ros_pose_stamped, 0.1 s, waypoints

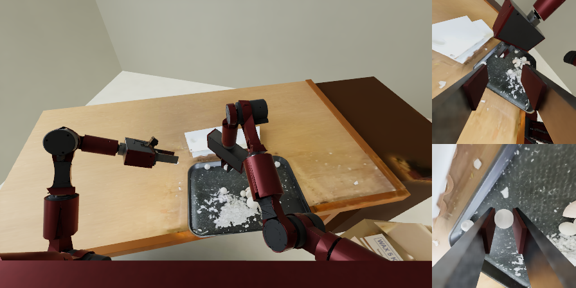R 540 -38 61, 8 0 -100, -69 -73 -6, 21. L 499 147 176, 16 -86 -48, -74 -43 51, 43. Base. Head 0 50. Camera 96 -1 718, 65 0 -76, 0 -100 0
right_pose: {position: {x: 0.5397, y: -0.0384, z: 0.0605}, orientation: {x: -0.928, y: 0.370, z: -0.036, w: 0.017}}
right_gripper: {position: 0.0212}
left_pose: {position: {x: 0.4993, y: 0.1469, z: 0.1764}, orientation: {x: 0.800, y: -0.318, z: 0.273, w: 0.429}}
left_gripper: {position: 0.0429}
base: {forward: 0.0000, left: 0.0000, turn_left: 0.000}
head: {pan: 0.000, tilt: 0.869}

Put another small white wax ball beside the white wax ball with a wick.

right_pose: {position: {x: 0.5476, y: -0.0976, z: 0.0979}, orientation: {x: -0.911, y: 0.408, z: -0.051, w: 0.005}}
right_gripper: {position: 0.0149}
left_pose: {position: {x: 0.4994, y: 0.1469, z: 0.1764}, orientation: {x: 0.803, y: -0.316, z: 0.270, w: 0.428}}
left_gripper: {position: 0.0413}
base: {forward: 0.0000, left: 0.0000, turn_left: 0.001}
head: {pan: 0.000, tilt: 0.865}
